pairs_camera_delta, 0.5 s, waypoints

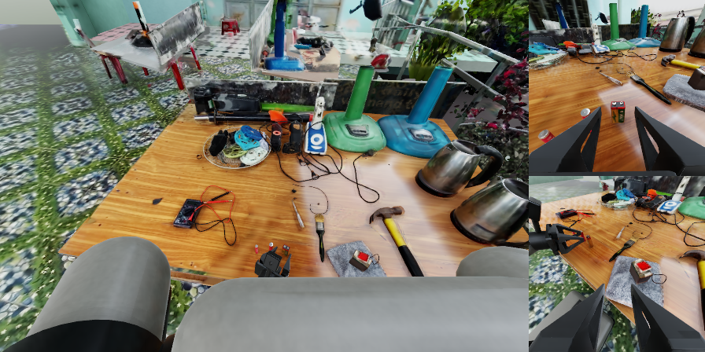R 309 300 570, -49 -27 83, 85 -37 37, 37. L 59 257 701, 50 -51 71, 86 37 -34, 48. Base. Camera 739, 0 -70 -72

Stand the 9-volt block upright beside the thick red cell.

R: position x=+0 y=+0 z=+0 rotation rx=+0.1 ry=-0.1 rz=+0.1 grip=+1 | L: position x=-23 y=-12 z=-61 rotation rx=-15.4 ry=-6.7 rz=+5.8 grip=+1 | base forward=+0 left=+0 turn_left=+0.0
